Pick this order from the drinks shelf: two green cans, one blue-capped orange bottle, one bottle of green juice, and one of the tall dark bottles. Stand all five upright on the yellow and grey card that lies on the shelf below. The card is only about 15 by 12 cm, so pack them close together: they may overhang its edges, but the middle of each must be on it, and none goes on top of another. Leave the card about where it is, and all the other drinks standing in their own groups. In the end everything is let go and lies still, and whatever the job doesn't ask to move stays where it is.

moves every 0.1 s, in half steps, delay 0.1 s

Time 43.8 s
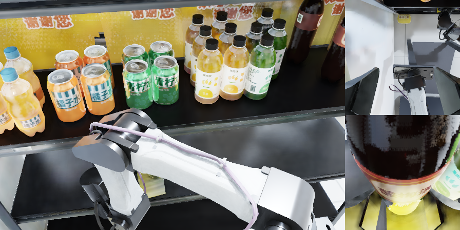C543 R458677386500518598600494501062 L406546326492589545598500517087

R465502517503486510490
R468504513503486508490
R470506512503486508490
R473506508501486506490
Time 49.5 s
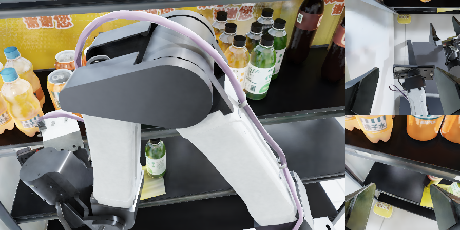C543 R439616346455520587589503545086 L406546326492589545598500517087

R478420472503474492500
R481436479503478492500
R479454491503482492490
R473460502503486496490
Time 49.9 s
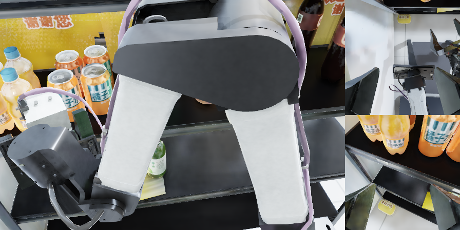C543 R437606343446521582584501555085 L406546326492589545598500517087

R467466517504490501494
R460464524503492505500
R461466533505496507500
R470476526503496505500
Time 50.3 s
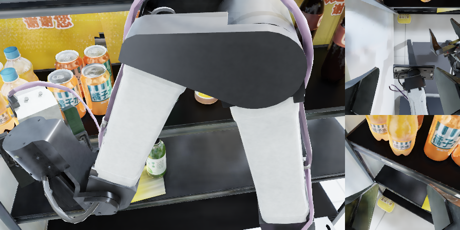C543 R434605344443522579581499559077 L406546326492589545598500517087

R473486520
R475488519
R472486522
R474486523
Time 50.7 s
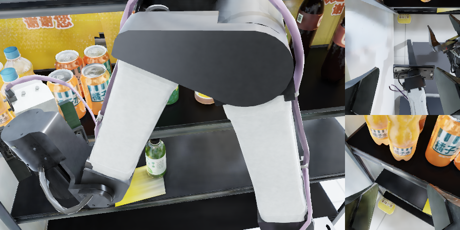C543 R432605346442523578580499560077 L406546326492589545598500517087

R474484523505500505500
R472482522505500505500
R475480519505498505500
R479476517505498507500
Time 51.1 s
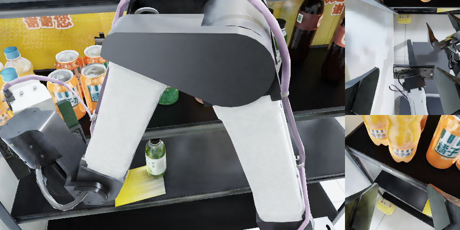C543 R430607348442523578580498560077 L406546326492589545598500517087

R482474514505498507500
R482474512505500507500
R482474512505500507500
R482474512505500507500
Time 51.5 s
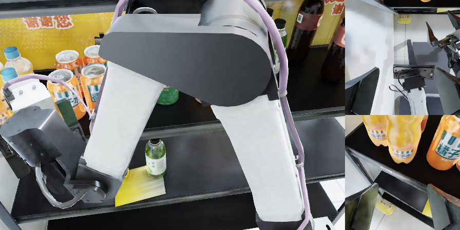C543 R430606349442523578580498560077 L406546326492589545598500517087

R486478510503500507500
R493486507
R495490503
R496492499
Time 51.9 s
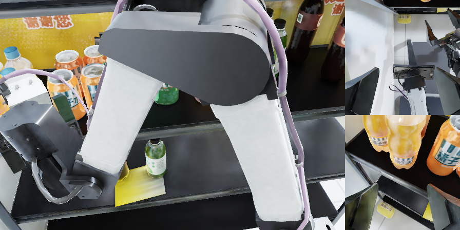C543 R429604350442521579580498560077 L406546326492589545598500517087

R496494499
R498496500
hold
hold
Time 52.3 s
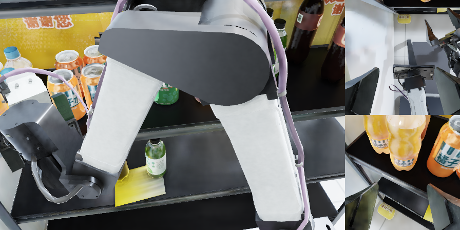C543 R428604350442520579580499560077 L406546326492589545598500517087

hold
R487506508500498500500
R475512517498494498500
R462520537498494498500
R460528553
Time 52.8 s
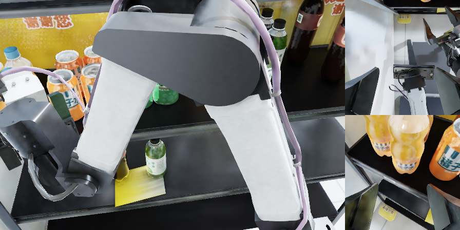C543 R425604352441520578580500560077 L406546326492589545598500517087

R462530555499498496500
R466530550
R472524540499500496500
R474524537
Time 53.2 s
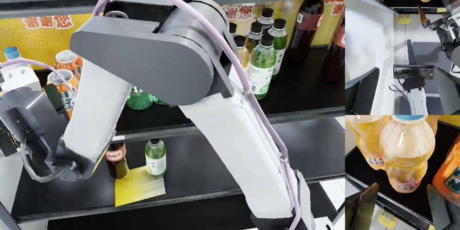C543 R419607362441519579580501560077 L406546326492589545598500517087

R483524532499502494500
R490526529499502492500
R499524518499504492500
R505520509499502492500
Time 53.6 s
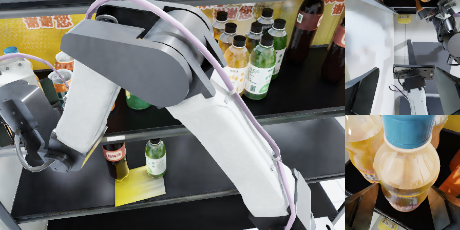C543 R415607368442517580581502559077 L406546326492589545598500517087

R508518501497502492500
R508518501497502492500
R508518501497502492500
R506518501497500492500
R506518499497500492460
R506516501497500493460
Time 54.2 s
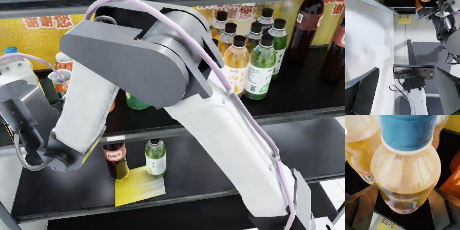C543 R415608368443518580581501558069 L406546326492589545598500517087

R504512501499500496460
R504512499499500496460
R504510499499500496460
R504496499
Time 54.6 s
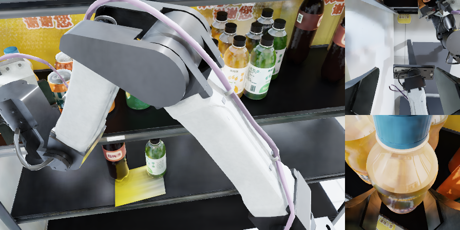C543 R415608368443519580581500558061 L406546326492589545598500517087

R505482497
R507468495
R511456492
R511458492
R507458491
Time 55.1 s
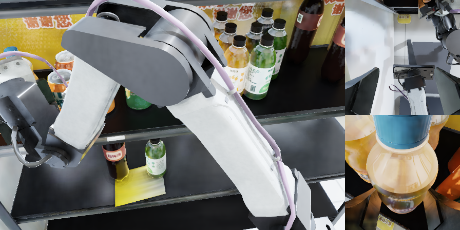C543 R416608368443521580581498558061 L406546326492589545598500517087

R503458492
R503458494503500507490
R503458494503500507490
R503458494503500507490
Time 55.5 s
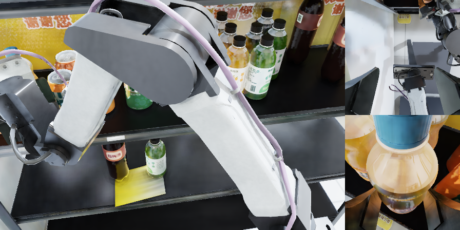C543 R416608368444523579581497558061 L406546326492589545598500517087

R501460494503500508490
R496460497504500511490
R492462501504500513490
R490462503504502513490
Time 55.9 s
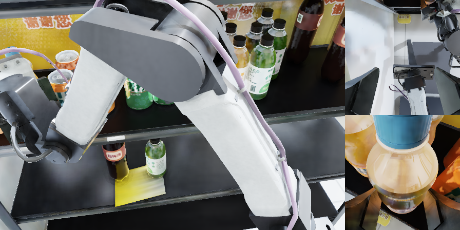C543 R418608367444526579581496558061 L406546326492589545598500517087

R490462503504502513490
R489466504504502513490
R491472505504502511490
R493480505503502508490
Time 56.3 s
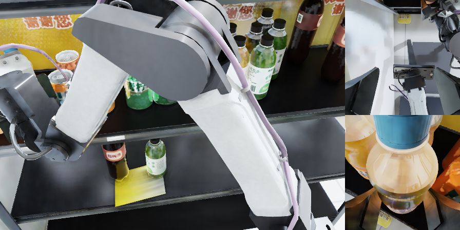C543 R418606367444524579581497558061 L406546326492589545598500517087

R493484505503502508490
R495486505503502507490
R495490503
R497494504
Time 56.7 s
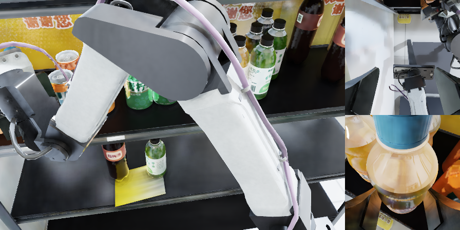C543 R417604368444522580581498558061 L406546326492589545598500517087

hold
hold
hold
hold
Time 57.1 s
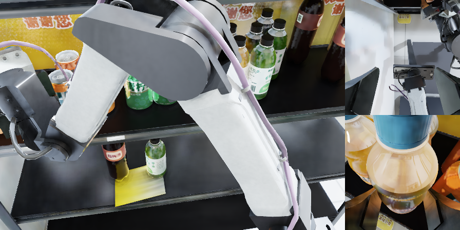C543 R417603368444520580582499557061 L406546326492589545598500517087

R508500485
R518498470
R531498452
R542498437
R539500427498508500490
R535504426498516500490
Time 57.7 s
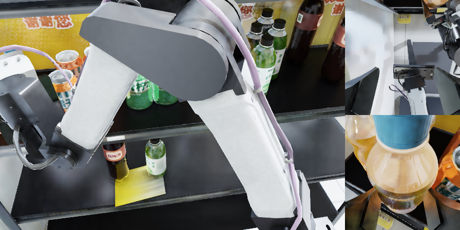C543 R421602362444520580582498558061 L406546326492589545598500517087

R535514428498524500490
R542528433496528497490
R552548451497530493490
R558562466496530489490
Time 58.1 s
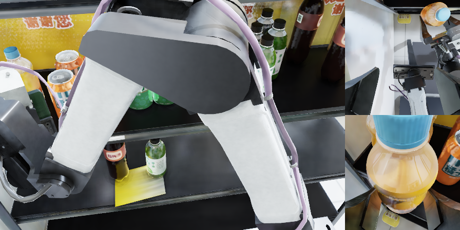C543 R421599350449516584586502551061 L406546326492589545598500517087

R565584481494530485490
R568608488493528481490
R574634495491524476490
R563628495494516473490
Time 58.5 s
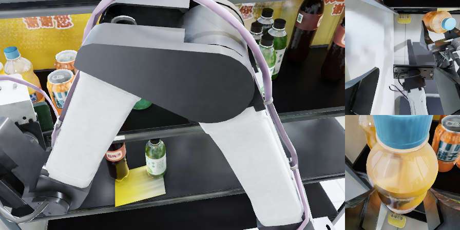C543 R425600347459515590591509540061 L406546326492589545598500517087

R567638496492514469490
R563634497492512473490
R563640497491512476490
R563652497492512475490
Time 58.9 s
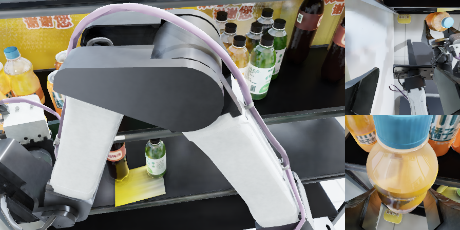C543 R429611347464519592593508535061 L406546326492589545598500517087

R563654499494512475490
R558648502497514479490
R554640506499516482490
R549632509500516484490
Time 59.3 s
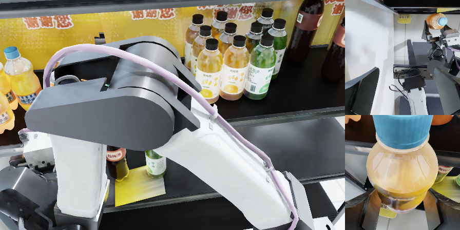C543 R433629347469523592595504531061 L406546326492589545598500517087

R545624513502518488490
R550620515506520489490
R558622515506522487490
R571624514506524485490
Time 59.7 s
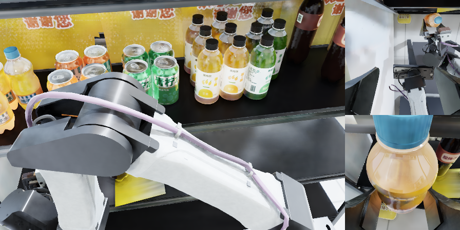C543 R433643348473522594596506527061 L406546326492589545598500517087

R579622516507524483490
R588620517505524482490
R596618520505524481490
R607612526503524480490
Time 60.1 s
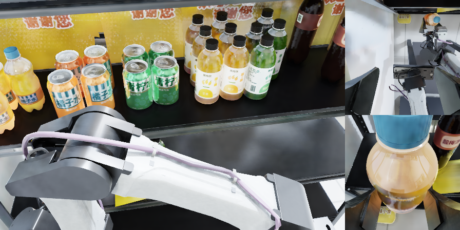C543 R436656349479520596598508520061 L406546326492589545598500517087

R615610531503524478490
R624600536501524478490
R630594537501524478490
R634582540501524478490
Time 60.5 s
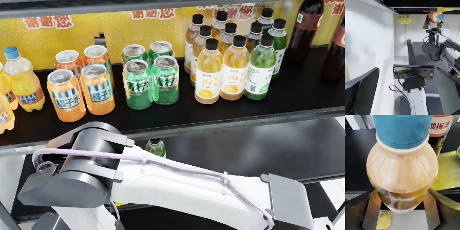C543 R443667354487519597599508512061 L406546326492589545598500517087

R632572538500524476490
R618562525500520476490
R610554520498516473490
R607552514498514473490
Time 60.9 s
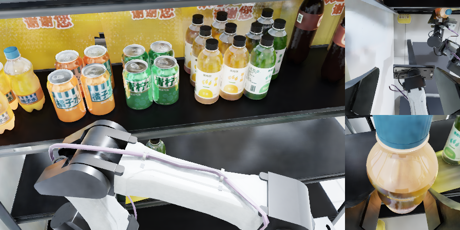C543 R452671361495519598599511503061 L406546326492589545598500517087

R609554512496512469490
R610558508495512467490
R603558499493508465490
R596558496491506464490
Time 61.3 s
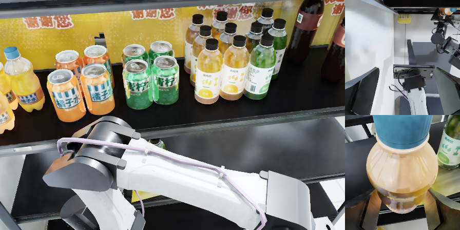C543 R456670366499517599599514499061 L406546326492589545598500517087

R590556495491506464490
R587558497491506464490
R589560497489504464490
R587562497489504466490
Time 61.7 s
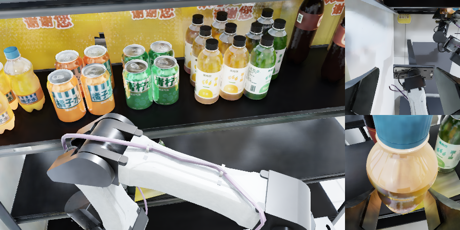C543 R458670368501516599599514496061 L406546326492589545598500517087

R582562492489502466490
R577560487489502466490
R574560480487500466490
R570560480487500468490
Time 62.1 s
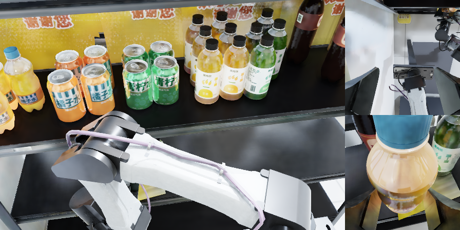C543 R460670370503516599599513495061 L406546326492589545598500517087

R572560480487500468490
R572560480489500468490
R567554482489500468490
R551540485492500475490
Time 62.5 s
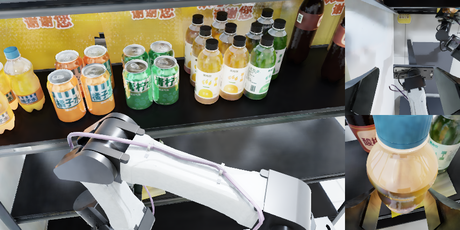C543 R464674369504518598600508495061 L406546326492589545598500517087

R524520491494500485490
R502504498
hold
hold
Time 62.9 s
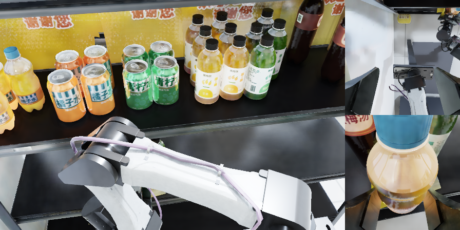C543 R469678367505521598600499495061 L406546326492589545598500517087

R496496501
R496494501
R496494501
R496494501
R496494501
R496494501
R496494501
R496498514
R496504528500498502490
R494504540
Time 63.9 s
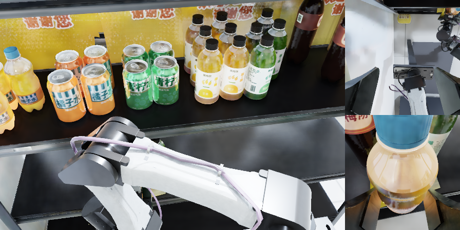C543 R469679368505521598600498495061 L406546326492589545598500517087

R493506546
R497508536
R498512526500494500490
R499516520500492500490
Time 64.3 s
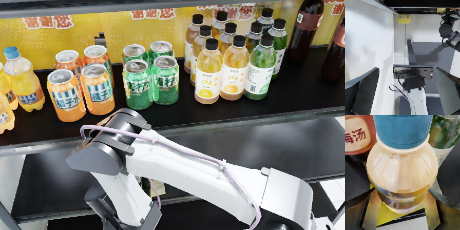C543 R469678375507521597600499493061 L406546326492589545598500517087

R501518518500494500490
R500514514
R499516510
R497518508501494504490
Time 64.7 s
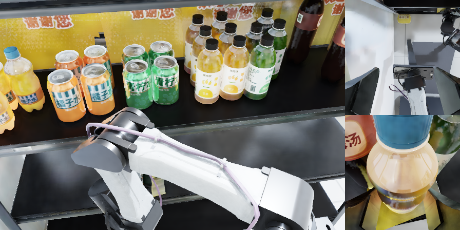C543 R469679378506522597600497494061 L406546326492589545598500517087

R497520508501494504490
R501524504
R502524502
R500520502
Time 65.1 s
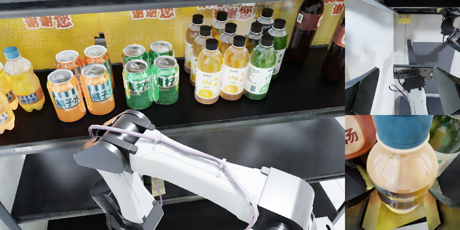C543 R469681378506522597600497495061 L406546326492589545598500517087

R498514500
R498510500
R500510500
R500510500
R500510500
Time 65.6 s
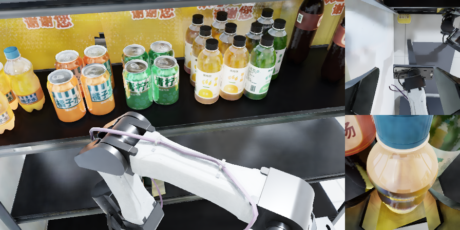C543 R469682378505522597600497495061 L406546326492589545598500517087

R500510500
R500510498
R500510498
R500510498
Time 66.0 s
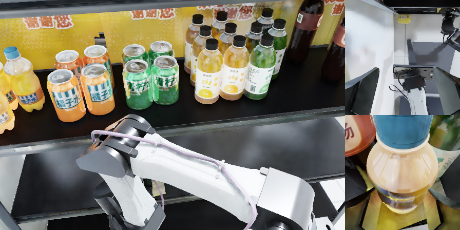C543 R469682379505520598600500495061 L406546326492589545598500517087

R500508498
R501508496
R503508496
R503508496
R503508496496500497514
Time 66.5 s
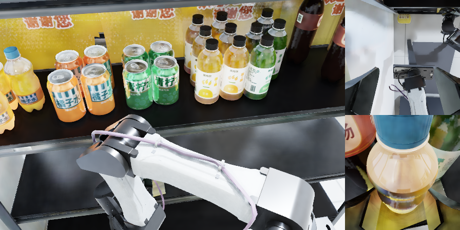C543 R469682379504520598600500496061 L406546326492589545598500517087

R503508496496500497513
R503508496496500497512
R507504497
R506502499
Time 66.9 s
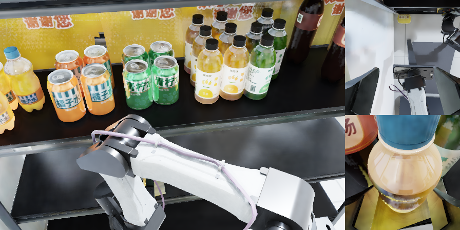C543 R468683379503521598600500497073 L406546326492589545598500517087

R506500499
R504498499
R504498501
R500494484
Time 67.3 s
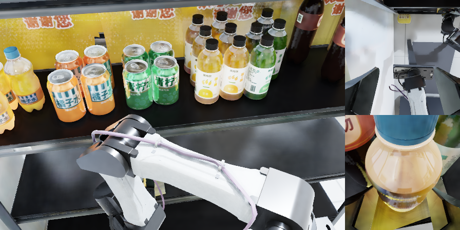C543 R469683378503522597600499497073 L406546326492589545598500517087

R497490465
R496488447
R486484433
R481478435
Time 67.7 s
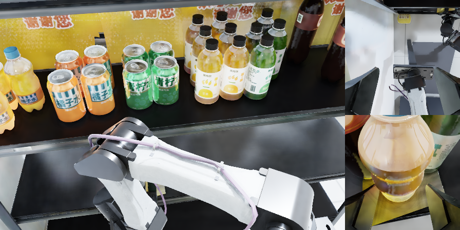C543 R470685373503524597600498497073 L406546326492589545598500517087

R480472444507504505500
R481456461507504507500
R484446471507504507500
R489424476503500507500
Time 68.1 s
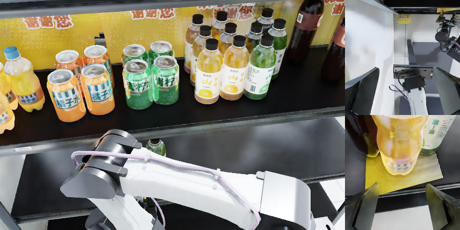C543 R470685363502524597600496499073 L406546326492589545598500517087

R491408480501496508500
R494382483497490508500
R490364486495486509500
R486350488492480511500
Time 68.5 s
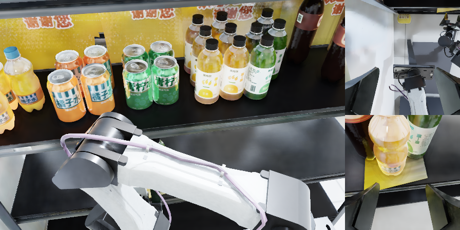C543 R475673360501527596600493501073 L406546326492589545598500517087

R483344491490478513500
R491346493490474511500
R501350492491472509500
R515360494493470503500
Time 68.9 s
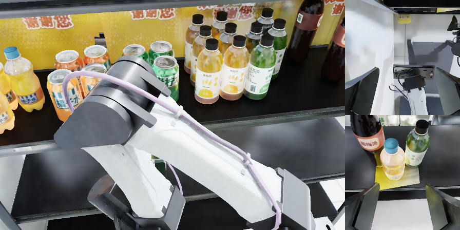C543 R477649357491532594599498510073 L406546326492589545598500517087

R519368493494468501500
R523382495496468497500
R527392496499466496500
R528410504501464494500
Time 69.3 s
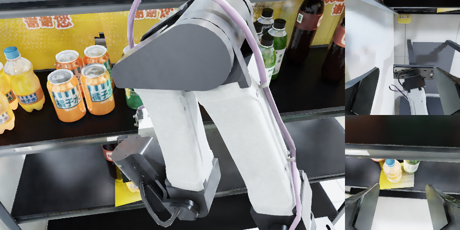C543 R483627357479534592598503521073 L406546326492589545598500517087

R531424509501464492500
R525438520503464490500
R521446525503462490500
R522456528505458491500
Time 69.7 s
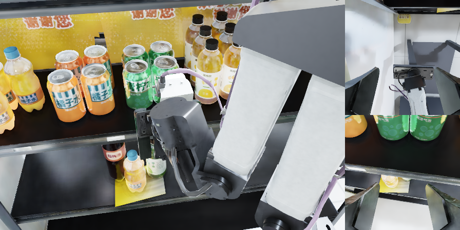C543 R491613361470532590595504530073 L406546326492589545598500517087

R524460528505456491500
R527460520507454495500
R524456514510450497500
R524454503512450500500
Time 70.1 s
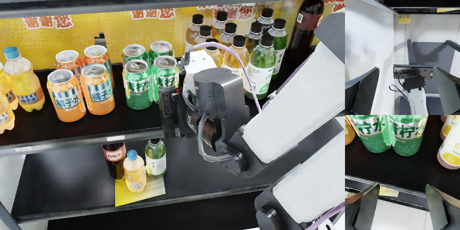C543 R501607369464532588593502538073 L406546326492589545598500517087

R519456495514450502500
R508460487514452502500
R500462488516454502500
R487464494516460502500
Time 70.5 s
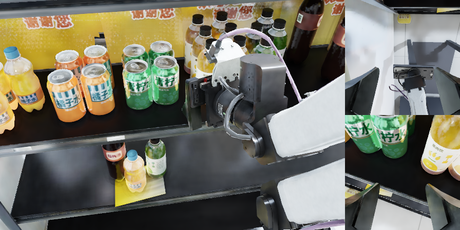C543 R511604370452530582587504549073 L406546326492589545598500517087

R479462505516464502500
R465466519516472500500
R461468531518480499500
R462464537522484499500
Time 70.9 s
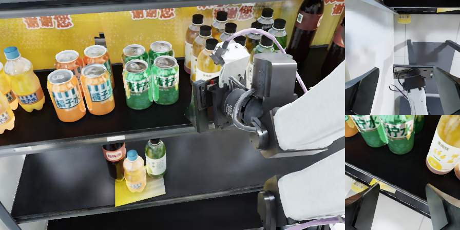C543 R510605370444531577582507556073 L406546326492589545598500517087

R464454539526488500500
R469444544530490500500
R473442545530492500500
R476446543528494502500
